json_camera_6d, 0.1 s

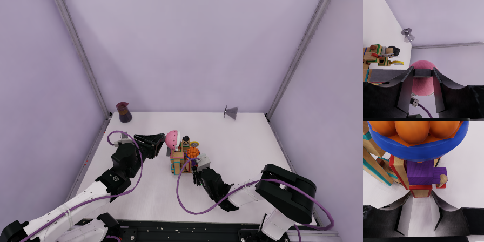R 72 247 828, -38 -39 84, 91 -32 26, 31. L -88 71 694, 32 -63 71, 14 -71 -69, 34. Camera 825, -1 -70 -71
{"right": {"position": [0.072, 0.247, 0.828], "rotation": [-0.161, -0.864, -0.477, 0.911, -0.315, 0.264], "gripper": 0.031}, "left": {"position": [-0.088, 0.071, 0.694], "rotation": [-0.938, -0.318, 0.139, 0.139, -0.712, -0.689], "gripper": 0.034}}

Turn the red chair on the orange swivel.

{"right": {"position": [0.075, 0.269, 0.830], "rotation": [-0.252, -0.859, -0.446, 0.824, -0.432, 0.367], "gripper": 0.000}, "left": {"position": [-0.088, 0.071, 0.694], "rotation": [-0.938, -0.318, 0.139, 0.139, -0.712, -0.689], "gripper": 0.000}}
